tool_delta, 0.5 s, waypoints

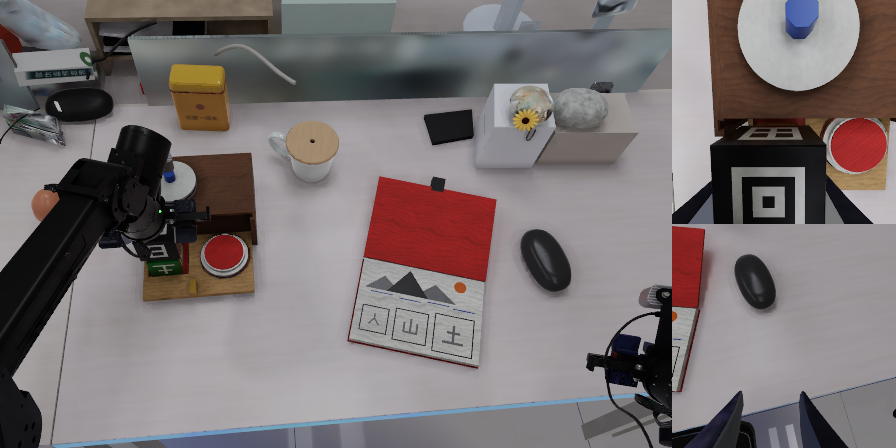R 431 695 233, 10 77 64, 99 0 -15, 39. L -213 755 411, -4 95 32, 99 0 12, 58. Camera 865, 6 86 50, 100 -7 0

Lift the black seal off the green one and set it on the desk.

R500500500500500500501 L503500493500502500458
